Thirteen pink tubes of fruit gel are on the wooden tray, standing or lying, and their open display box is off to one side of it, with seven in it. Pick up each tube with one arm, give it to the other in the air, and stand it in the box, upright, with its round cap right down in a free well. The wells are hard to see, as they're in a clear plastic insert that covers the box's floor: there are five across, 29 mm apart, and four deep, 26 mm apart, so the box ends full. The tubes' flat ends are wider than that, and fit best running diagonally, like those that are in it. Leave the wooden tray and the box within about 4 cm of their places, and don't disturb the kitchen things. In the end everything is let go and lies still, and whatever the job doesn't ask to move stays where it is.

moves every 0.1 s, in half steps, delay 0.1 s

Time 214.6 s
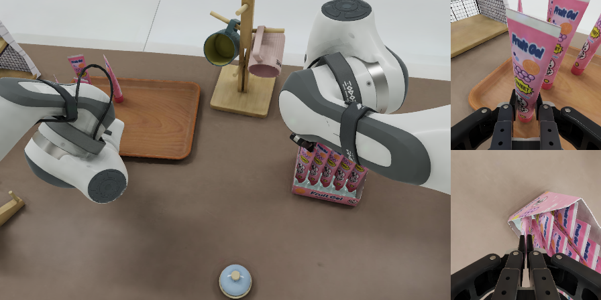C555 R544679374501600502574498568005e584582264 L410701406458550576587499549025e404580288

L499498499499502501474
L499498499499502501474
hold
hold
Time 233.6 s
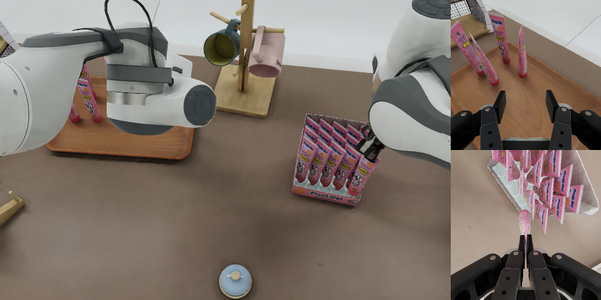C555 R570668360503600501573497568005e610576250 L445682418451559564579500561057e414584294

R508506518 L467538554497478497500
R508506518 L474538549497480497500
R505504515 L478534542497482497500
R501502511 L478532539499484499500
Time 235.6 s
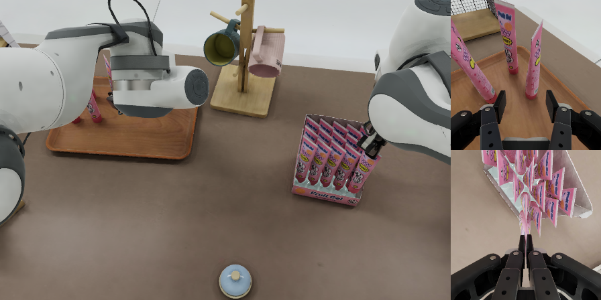C555 R571669363502600501574498567005e608576251 L430694432437557553564500577057e418595311

L506510508
L504508504
hold
hold
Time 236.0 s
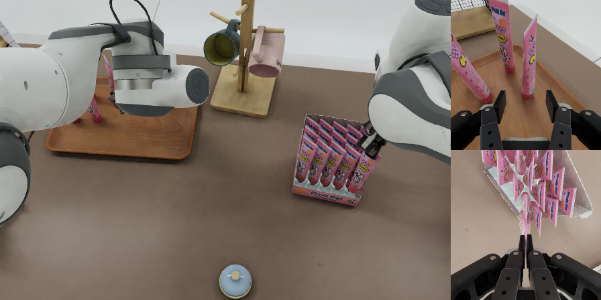C555 R571669363502600501574498567005e608576251 L431696434438558553564499577057e418596312

L500496497
L500496497
L500496497
L498496496
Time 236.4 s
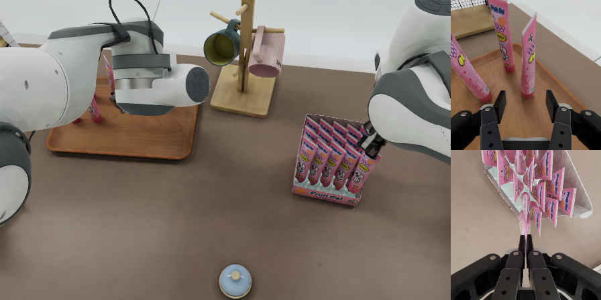C555 R571669363502600501574498567005e608576251 L431696434438558552564499577057e418597312

L498496496
L498496496
L498496496
L500496497
L500496497
L500496497
L500496497
L498496496
L498498496
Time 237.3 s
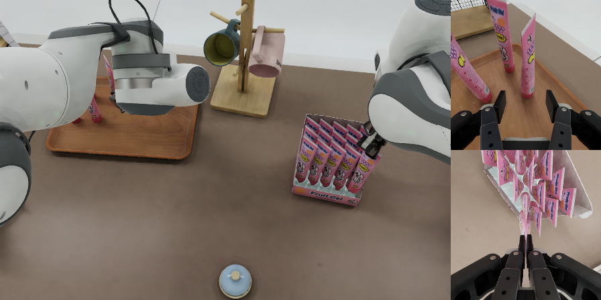C555 R571669363502600501574498567005e608576251 L431696434438558552564500577057e418596312

L498500496
L498502496
L498502496
L498502496
R499506501 L486510506
R497512503 L475518515
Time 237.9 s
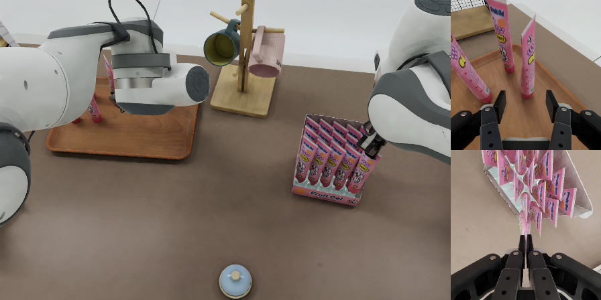C555 R571669363502600501574498567005e608576251 L431696434438558552564500577057e418596312

R497518500 L467522527
R497524500 L465528533
R499530499 L468530536
R499534499 L471532538
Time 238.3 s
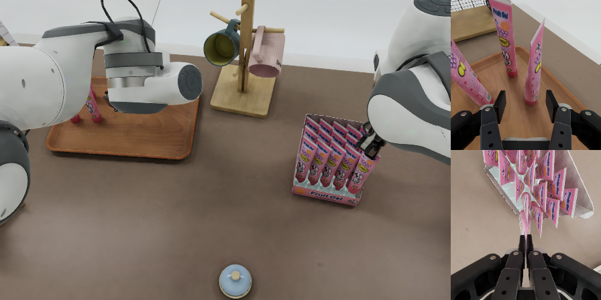C555 R571669362502600501574498567005e608576251 L426697435438559551563500577057e418597313

R499530501 L479530538
R499526504 L485526538
R497520506 L493520537
R497518506 L497514536
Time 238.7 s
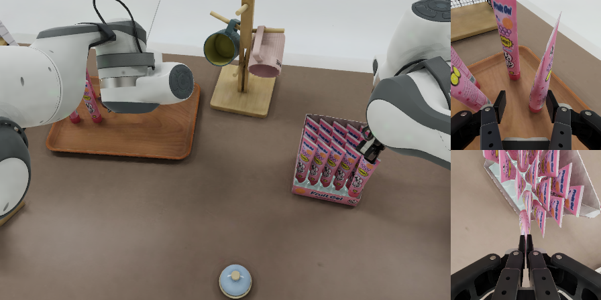C555 R571671362502600500574499567005e608576251 L422700437438560550563500578057e417597314

R496518507 L502510534503504503500
R498518509 L503508532503504503500
R497516506 L503508532503504503500
R499512504 L504508531
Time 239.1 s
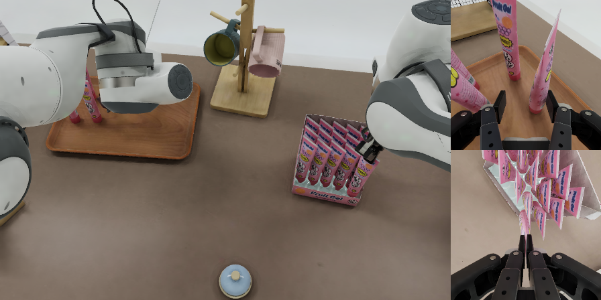C555 R571672362502600501574498567005e608576252 L422700437438560550563501578057e417598315

R499510504 L506508527
R499508504 L505508518
R499508501 L508506510500502500476
R499506501 L507500504500502500476
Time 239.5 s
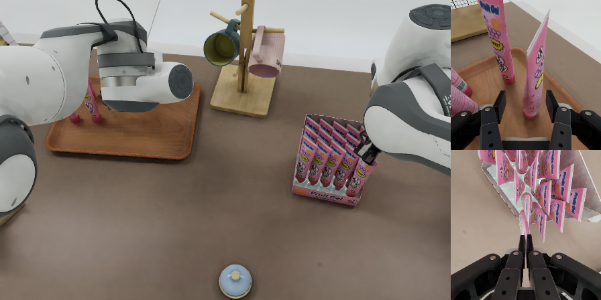C555 R571674362502600501574498567005e608576252 L422702440438559552564501577056e417600316

R500506500 L506498500500502500460
R500506500 L504496498500500500461
R500506500 L504496498500500500466
R500506500 L504496496500500500475
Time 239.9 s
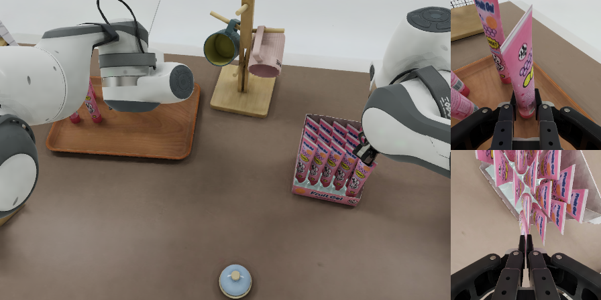C555 R571675363502600501574498567005e607576252 L423702441438559552565500576024e417600317

R500506500 L501496496500500500475
R500506500 L498496496500500500476
R500508500 L498496496
R500510500 L498496496
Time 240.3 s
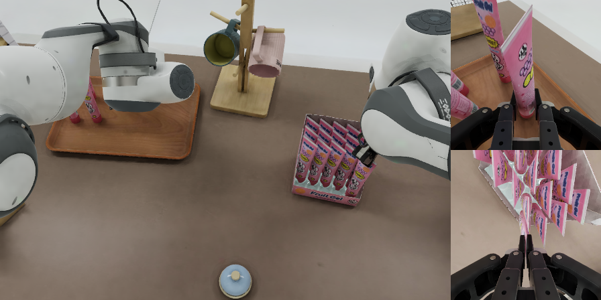C555 R571676363502600501574498567005e607576253 L423702441438559552565500576024e417600317

R499510499 L498496496
R499510499 L498496496
R499510499 L498496496
R500510500 L498496496
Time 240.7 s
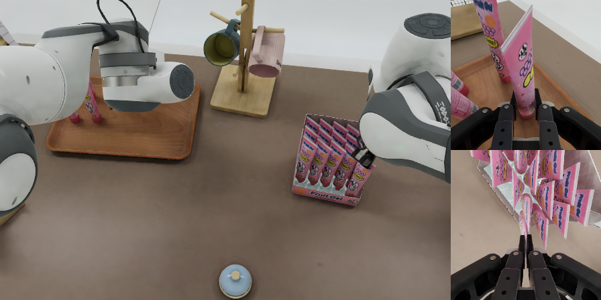C555 R571678363502600501574498567005e606576253 L423702441438559552565500576024e417600317

R500506500 L498496496
L498496496
L498496496
L498496496
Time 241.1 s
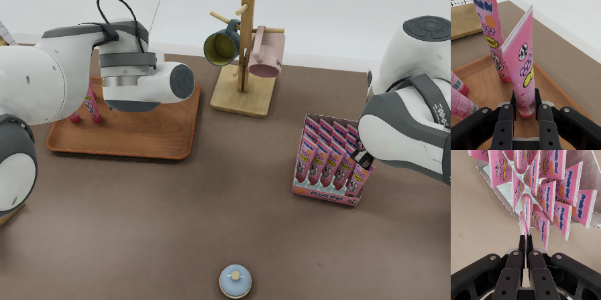C555 R571679363502600501574498567005e606576253 L423702441438559552565500576024e417600317

L498496496
L498498496
L498500496
L497500494
L497502494
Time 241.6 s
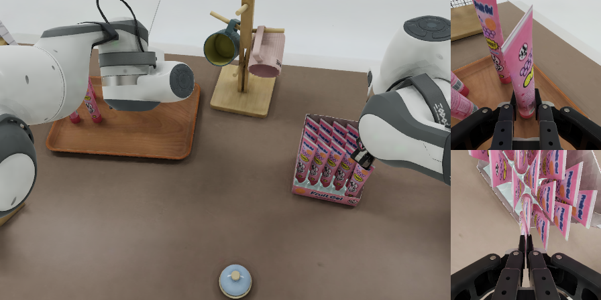C555 R571679363502600501574498567005e606576253 L423701441439559552565500576024e417600317

L498500496
L498500496
hold
hold
hold
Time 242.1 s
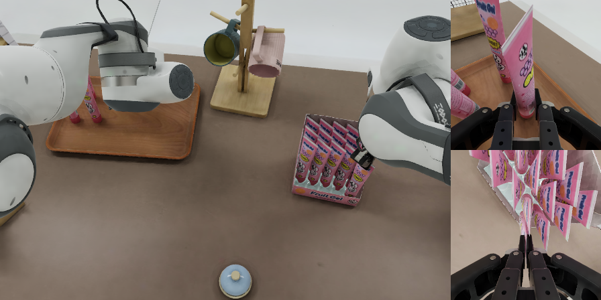C555 R571679363502600501574498567005e606576253 L423701440438559552565500576024e417600316

hold
hold
R501500499500500500514 L500492500
R501500499500500500507 L501484501
R501500499500500500507 L508458494500504500490
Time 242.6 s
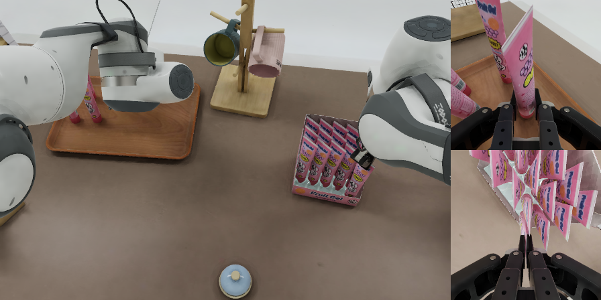C555 R571679363502600501574498567010e606576253 L423701440438559552565500576024e416599316

L516434488499508499490
R500496500 L534428471494516497490
R500492500 L549430455493520496490
R500488500 L556444448493522493490
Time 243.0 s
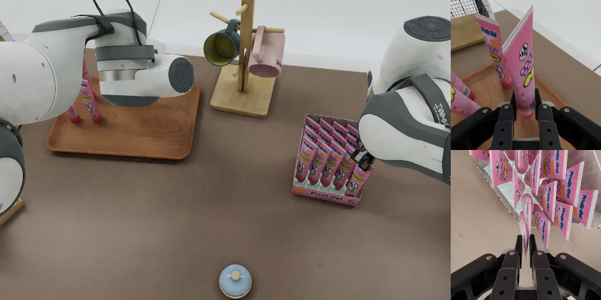C555 R571679362502600501574498567012e606576253 L426692440440558555569501573024e415596312

R500480500 L564462439491524492490
R500470500 L568476434491524492490
R500462500 L572484433490524491490
R501462499500502500500 L557492446491518492490
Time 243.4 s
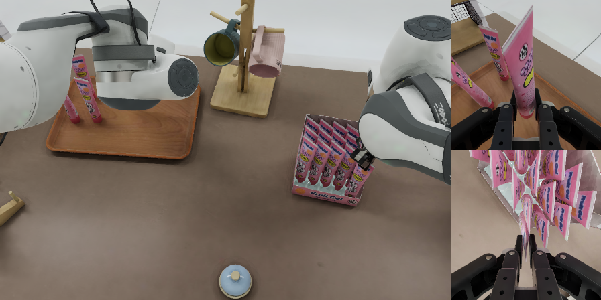C555 R571678363502600501574498567012e606576253 L435684432448560561577502563024e414589304

R500452494500508500500 L560490446493518493490
R498444493500514500500 L564488447493518493490
R498436490499520501500 L575486441494522492490
R498442490500520500500 L560488452494518492490
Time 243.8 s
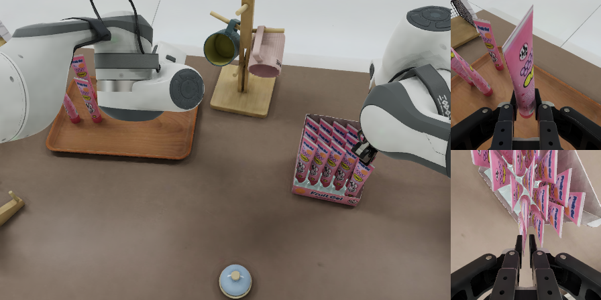C555 R571675364502600501575498566012e606576253 L443682426455562564583503556024e413586298

R489436488500526500518 L560484449494518492490
R481432488500532500518 L562482446493520493490
R475426488500536500518 L572480441493522493490
R480436490500530500505 L560484452495516493490
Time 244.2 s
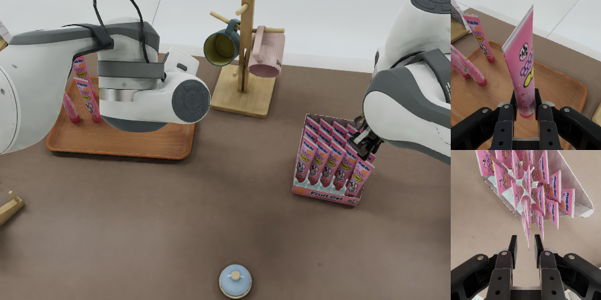C555 R569668363501600501582499557027e607576252 L454680417463564568589503546024e412583292

R476436491500532500500 L561482450495518493490
R470434492500536500500 L564482447495520493490
R461428489500540500500 L574480443495522493490
R467438492500532500500 L559484453495516493490
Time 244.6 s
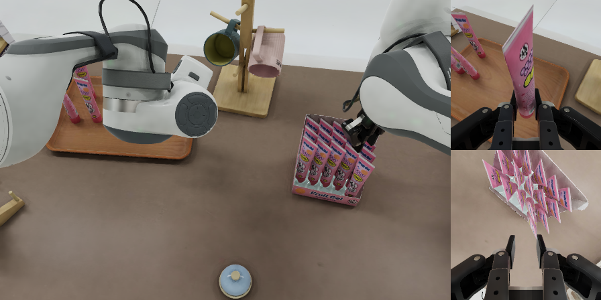C555 R565661363501600501589499545030e606576252 L463677410471565571593502536024e412580287

R464438492500532500500 L561480450495518493490
R463438493499536499500 L565480449495520493490
R460434493499540499500 L574478443495522493490
R466444496499532499500 L559482453495516493490
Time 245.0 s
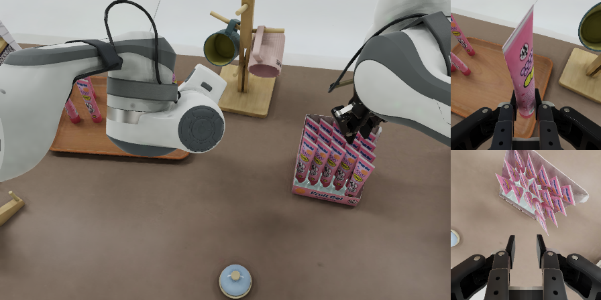C555 R559653362500600501595500532030e606576252 L472674403479565573597502526024e411579282

R465444500500534497500 L561478450497518494490
R463444502498536496500 L565478449497520494490
R458438502498540496500 L574476443497522494490
R465448503498532496500 L560480455497518494490
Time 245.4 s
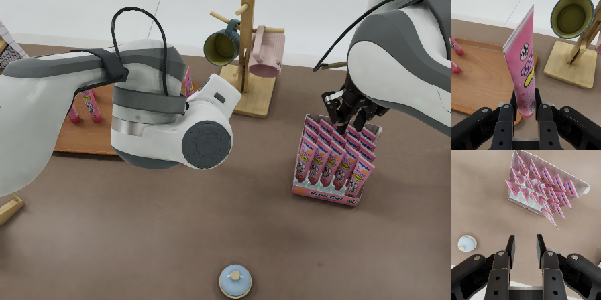C555 R554646362499600501598501518030e604576252 L482671396487565575599502516024e410578278

R462446503498534496500 L563478452497518494490
R462444503498536496500 L565476449498520493490
R458436502498542496500 L575474444498522493490
R466446502500534494500 L560478455498518493490
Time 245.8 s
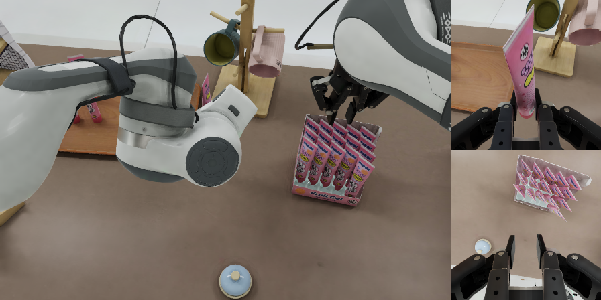C555 R548640362498600500600502504030e600576254 L491669389495564576600502505024e410577275

R465444503500534494500 L561476453498518493490
R463442502498536496500 L566474451500520494490
R459436501498542496500 L574472445500522494490
R466446502500534497500 L562476456498518496490
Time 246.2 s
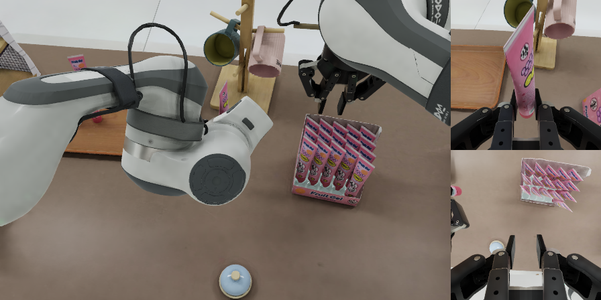C555 R543634362498600500600502491030e597577255 L499666382502564577600501497024e410577272

R460452502501534496500 L564474453500518494490
R455460502500538494500 L568472451500520494490
R452462500498540496500 L574470448500522494490
R458466502500534494500 L563472457501518496490
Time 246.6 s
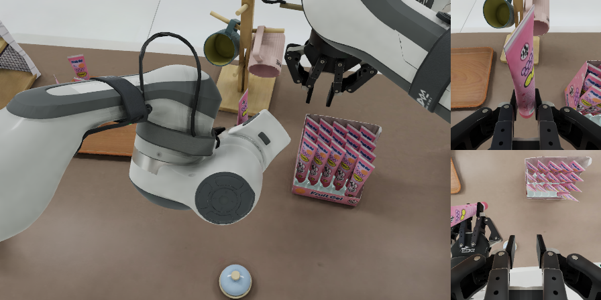C555 R536627362498600500597502475030e592578258 L509664374511563577599501485024e410577270

R455474502500534494500 L556468465503518494490
R453480501500534494500 L550466475503518494490
R455484499500534494500 L544466481503518494490
R459486501501530496500 L540468485503516494490
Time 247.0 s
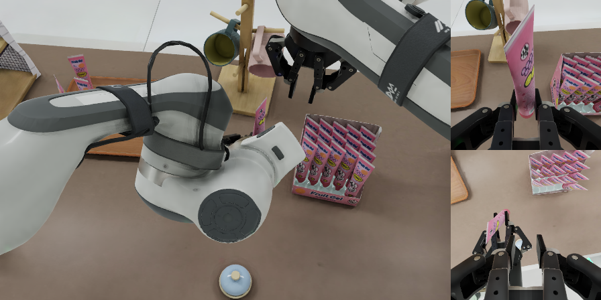C555 R529626362498600500593502462030e587580260 L516661367518562576597501476024e409576268

R467486500501526496500 L536470487503514494490
R479484500500522497500 L529474491503512494490
R484484497500520497500 L524476495503510494490
R486482498500520497500 L520476499503508494490
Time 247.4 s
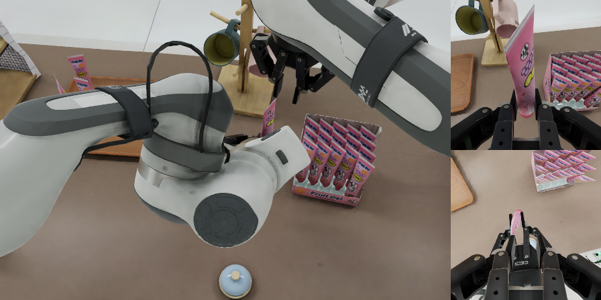C555 R524626362499600500589501455030e583582262 L519659365523561576596501471024e409576267

R484484497500520497500 L516474501501508496490
R484484497500520497500 L516474501501508496490
R483486498500518497500 L513474501501510496490
R489488498498516496500 L511476502501508493490
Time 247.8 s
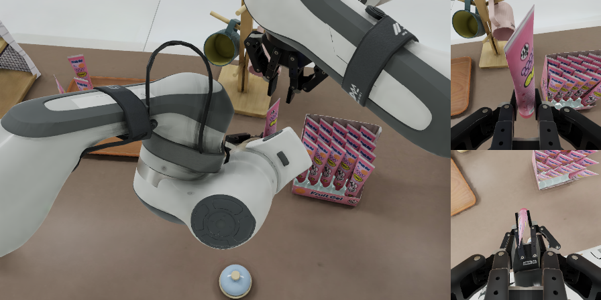C555 R521625362498600500587502450030e581583263 L521657365525560576595502467024e409576267

R493488496498512496500 L509480505500504494490
R498486496501512496500 L505484507500502494490
R501486499501510496500 L503486508500502494490
R504486498500510497500 L503486508
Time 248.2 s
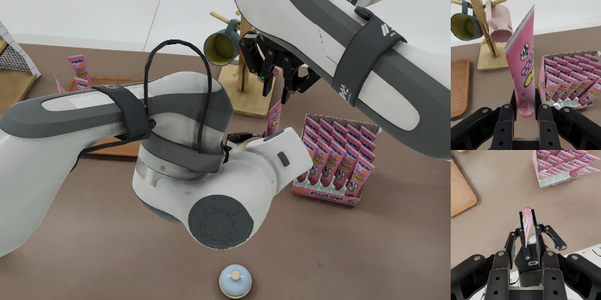C555 R520626362499600500586501449030e580583263 L521656364526560576594502466024e408576266

R504486498500510497500 L505488507
R504488498500508497500 L504490504
R504492501500506497500 L504494501
R503498503 L506496500
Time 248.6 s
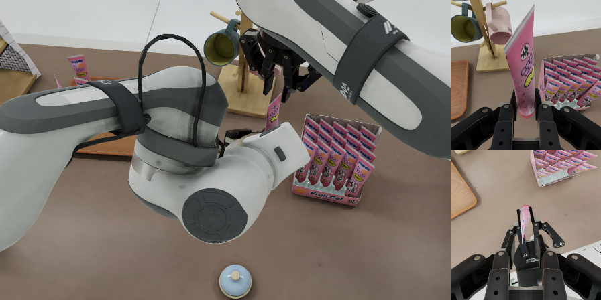C555 R520624361499600499584501446030e580584263 L521655365528559575594500465024e408576266

R503500506 L504498498
R503502506 L504500498
R503502503
hold
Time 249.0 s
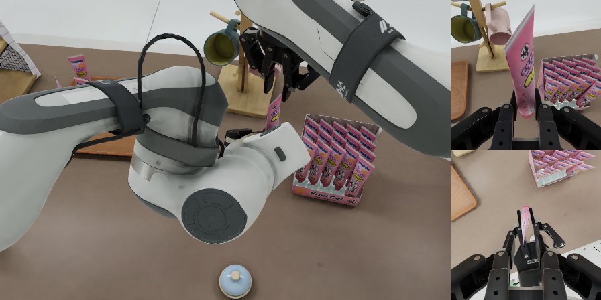C555 R520624362500600499583500445030e579584264 L521655365528559575594500465024e408576266

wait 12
R500506500501506499500
R499512501500514497500
R499522501500518497500
R499530501501518496500
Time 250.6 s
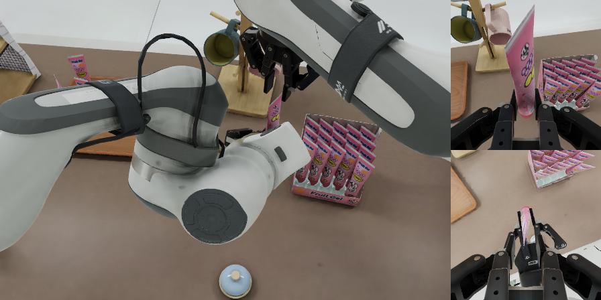C555 R520624362500600499582500443030e579584264 L522654365529559575594499465024e408576266

R497530503501514496500
R497532503501510496500
R497530506503506497500
R498530509504506498500
